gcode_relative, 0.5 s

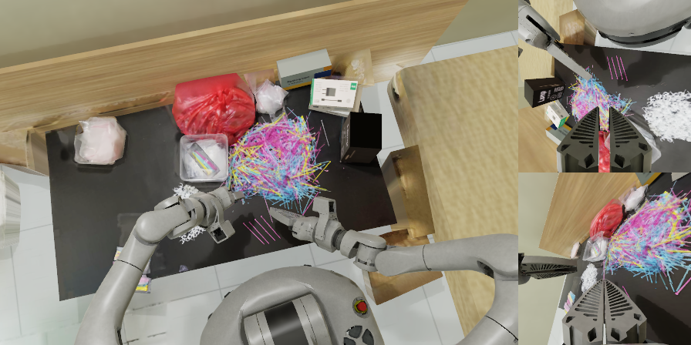R 512 -79 133, 60 55 -58, -5 -70 -72, 0. L 581 12 176, 16 -45 -88, -10 88 -47, 22. Camera 353 27 1416, 22 -8 -97, -33 -94 0

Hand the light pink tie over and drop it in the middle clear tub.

T1 G91 G1 X-4.2 Y34.1 Z11.3 A7.1 B-2.9 C6.1 S0.0
T2 G91 G1 X-7.8 Y-12.7 Z-13.0 A-1.5 B1.4 C-1.5 S23.6
